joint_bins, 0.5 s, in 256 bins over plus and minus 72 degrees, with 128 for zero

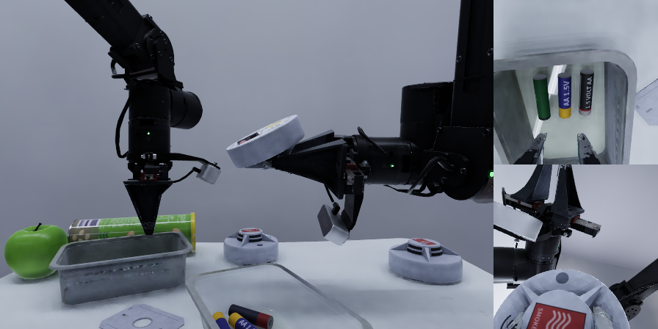R joints 13 125 43 88 -72 172, 344 -58 175, 9 100 3, -98 9 -20, 44. L joints -25 130 104 -63 -1 47, 395 125 83, -3 1 -100, -95 -31 3, 20. Camera -46 -30 183, 100 3 -4, 3 -100 -2

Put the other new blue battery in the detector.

128 128 128 128 128 128 0 128 128 127 129 128 128 58
